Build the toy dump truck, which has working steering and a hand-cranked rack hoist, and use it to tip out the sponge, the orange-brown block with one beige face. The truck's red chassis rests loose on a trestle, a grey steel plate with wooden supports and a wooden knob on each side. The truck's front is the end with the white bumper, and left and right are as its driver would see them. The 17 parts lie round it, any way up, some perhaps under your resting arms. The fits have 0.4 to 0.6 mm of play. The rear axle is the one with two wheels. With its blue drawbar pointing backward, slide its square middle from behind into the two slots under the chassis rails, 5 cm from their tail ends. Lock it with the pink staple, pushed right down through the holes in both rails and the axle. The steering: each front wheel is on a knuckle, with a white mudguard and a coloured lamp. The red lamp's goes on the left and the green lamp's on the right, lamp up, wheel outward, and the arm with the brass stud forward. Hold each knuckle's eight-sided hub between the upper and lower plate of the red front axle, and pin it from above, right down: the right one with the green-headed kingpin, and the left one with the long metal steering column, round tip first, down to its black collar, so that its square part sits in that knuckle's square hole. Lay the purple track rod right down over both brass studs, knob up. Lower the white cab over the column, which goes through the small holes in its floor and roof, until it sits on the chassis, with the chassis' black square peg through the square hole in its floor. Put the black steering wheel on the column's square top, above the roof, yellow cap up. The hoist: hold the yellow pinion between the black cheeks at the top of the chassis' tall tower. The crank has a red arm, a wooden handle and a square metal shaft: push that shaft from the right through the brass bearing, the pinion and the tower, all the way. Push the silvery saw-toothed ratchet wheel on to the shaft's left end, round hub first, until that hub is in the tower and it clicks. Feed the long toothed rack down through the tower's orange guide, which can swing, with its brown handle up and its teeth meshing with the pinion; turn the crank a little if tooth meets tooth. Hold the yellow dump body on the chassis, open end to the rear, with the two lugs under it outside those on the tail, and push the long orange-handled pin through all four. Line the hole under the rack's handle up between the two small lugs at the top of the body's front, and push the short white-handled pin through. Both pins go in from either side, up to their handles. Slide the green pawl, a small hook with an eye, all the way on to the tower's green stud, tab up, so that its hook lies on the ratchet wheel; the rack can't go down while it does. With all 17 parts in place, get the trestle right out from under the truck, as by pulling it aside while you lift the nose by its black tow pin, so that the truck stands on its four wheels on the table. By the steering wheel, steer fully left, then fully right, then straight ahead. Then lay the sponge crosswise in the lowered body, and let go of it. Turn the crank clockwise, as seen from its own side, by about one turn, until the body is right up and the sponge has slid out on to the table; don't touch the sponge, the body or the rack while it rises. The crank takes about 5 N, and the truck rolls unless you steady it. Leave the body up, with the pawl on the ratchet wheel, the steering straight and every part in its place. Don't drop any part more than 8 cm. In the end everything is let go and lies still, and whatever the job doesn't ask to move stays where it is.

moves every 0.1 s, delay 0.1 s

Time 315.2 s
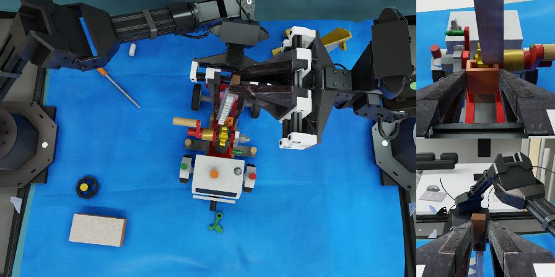C576 R509582288400492506506499600011 L509629291487523404401500513027

R500505502
R501504501
R501505501
R501505501
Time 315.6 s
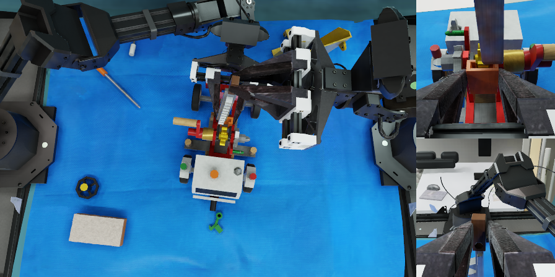C576 R509582288400492506506499600011 L509629291487523404401500513027

R501502501
R501498502
R501494503499501497490
R501492505498502495490
R502492505498501497490
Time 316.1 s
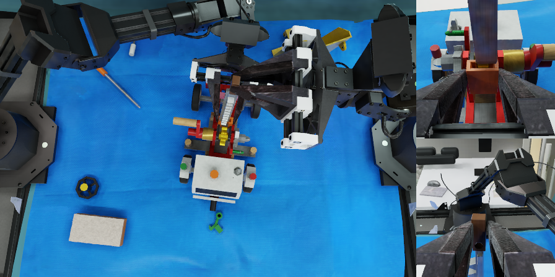C576 R510582288400496506506500600011 L509629291487523404401500513027

R501492503
R501495502
R500495502
R500497502
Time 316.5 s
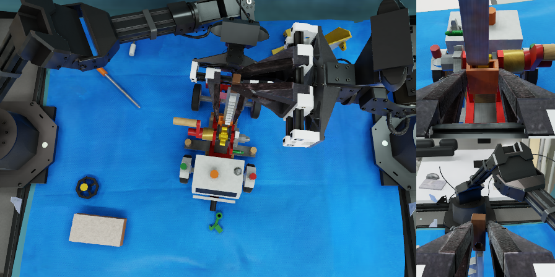C576 R510582288400499506506500600011 L509629291487523404401500513027

R500499502
R500500502
R500502502
R500502502
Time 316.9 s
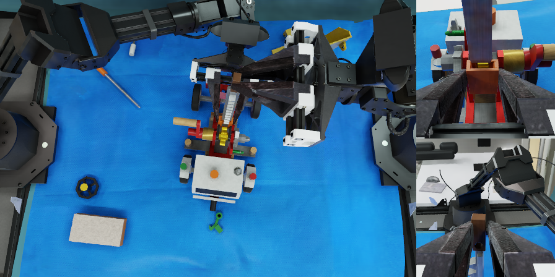C576 R510581289400498506506500600011 L509629291487523404401500513027

R501502502
R500502502
R500502502
R500502502
R500501502
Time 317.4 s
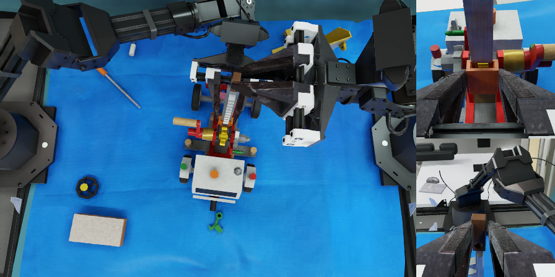C576 R510581289400498506506501600011 L509629291487523404401500513027

R500502501
hold
hold
hold
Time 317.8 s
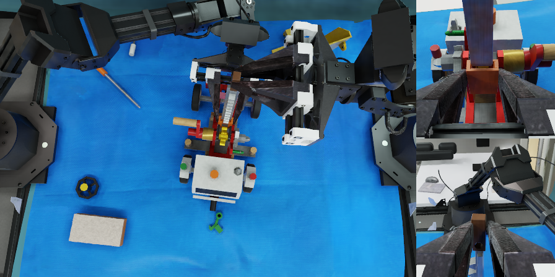C576 R510582289400498506506501600011 L509629291487523404401500513027

hold
R500501498
R500502497
R500502498501500500490
R500502496
R500503496
R500506496
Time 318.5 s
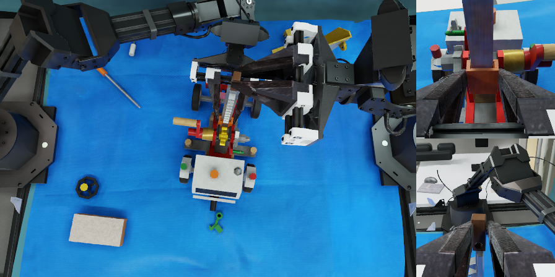C576 R510582289400497507507501600011 L509629291487523404401500513027

R500508497
R500508497
R500506498
R500508498
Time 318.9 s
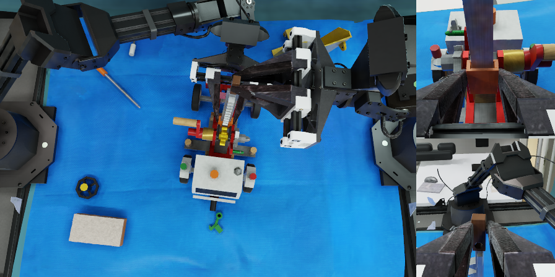C576 R510584289400497507507501600011 L509629291487523404401500513027

R499509498
R499509498
R500508498
R500509499
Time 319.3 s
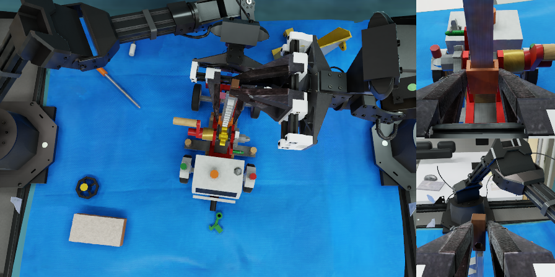C576 R510587289400497507507500600011 L509629291487523404401500513027

R500507498
R500508499
R500509499
R500507499
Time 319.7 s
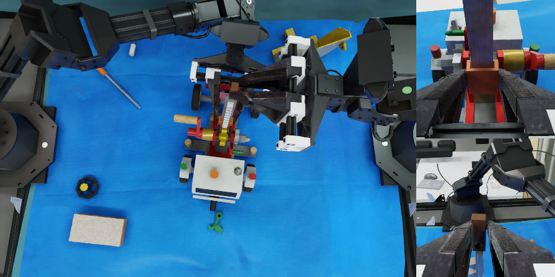C576 R510589289400497507507500600011 L509629291487523404401500513027

R500507499
R500508499
R500508499
R500504499
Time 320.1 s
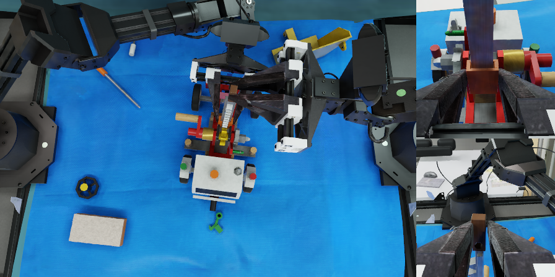C576 R510591289400497507507500600011 L509629291487523404401500513027

R500502499
hold
hold
hold
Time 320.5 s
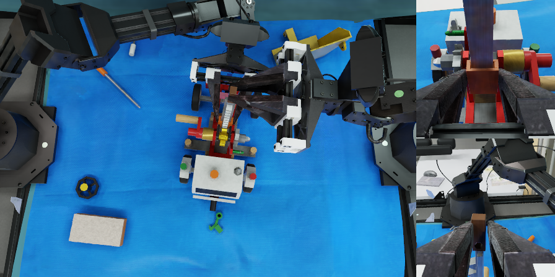C576 R510592289400497507507500600011 L509629291487523404401500513027

hold
L500500500
hold
L500499500500500500514
L500499500500500500512
L500500500500500500510
L500498501
L500498503
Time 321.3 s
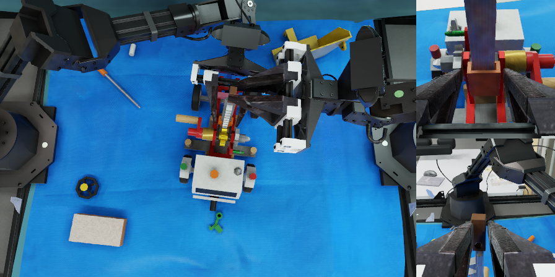C576 R510592289400497507507500600011 L509629290487524404401500514037

L500498504
L500498502
L500498502
L500498507
L501497511
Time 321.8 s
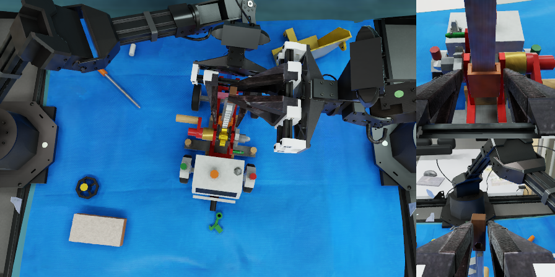C576 R510592289400497507507500600011 L509629290486524404401501514037

L502496515
L503499516
L499499518501496507500
L495498520501494513500
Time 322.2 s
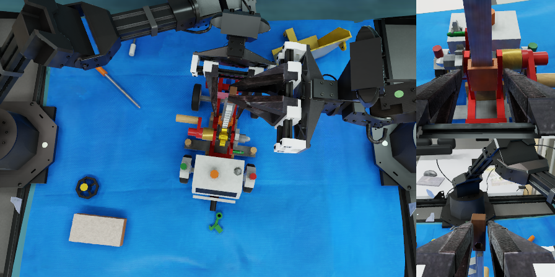C576 R510592289400497507507500600011 L509627294487524404401500514037

L491499518502491517500
L488500515502490519500
L487498511503490519500
L487496509503490518500
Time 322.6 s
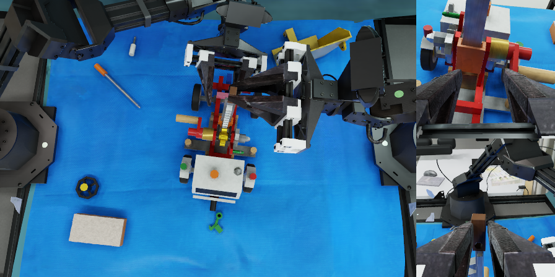C576 R510592289400497507507500600011 L506627299491522403402479504037

R500504499501499500490 L486497508504489519500
R500508498 L485498509504489519500
R500511498 L485499510504489519500
R500511500501500500490 L485499510503489518500
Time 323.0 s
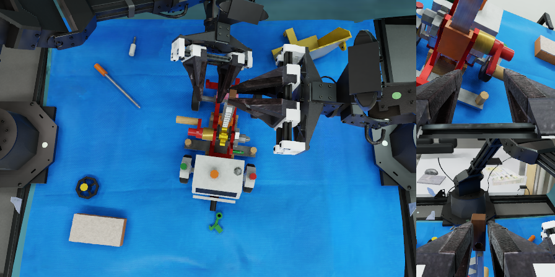C576 R510594288400497506506499600011 L501627301498524403411456491037

R500510499 L484499510503489518500
R500510499 L484500511504488518500
R499511499502500500490 L484500510504488519500
R499511499 L484501511504488519500
